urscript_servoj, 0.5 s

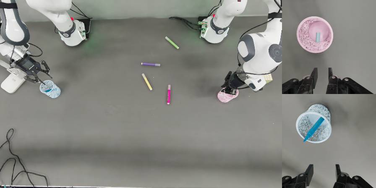R joints -7 -19 -5 -159 47 147 77, 425 -542 190, 32 39 -86, -81 59 -4, 45. L joints 77 -7 -81 -140 -23 138 -68, 477 462 164, 0 -14 -99, 99 -15 2, 23. Camera 832 34 1057, -34 -4 -94, -1 100 -4
servoj([-0.1308, -0.3338, -0.0813, -2.7773, 0.8178, 2.5667, 1.3450]) # right
rq_move(121) # right
servoj([1.3380, -0.1280, -1.4065, -2.4466, -0.4057, 2.4060, -1.1815]) # left
rq_move(187) # left

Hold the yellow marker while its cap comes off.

servoj([-0.1627, -0.3718, -0.0315, -2.7773, 0.7160, 2.5487, 1.4534]) # right
servoj([1.3089, -0.1571, -1.3942, -2.4480, -0.4356, 2.3610, -1.2246]) # left
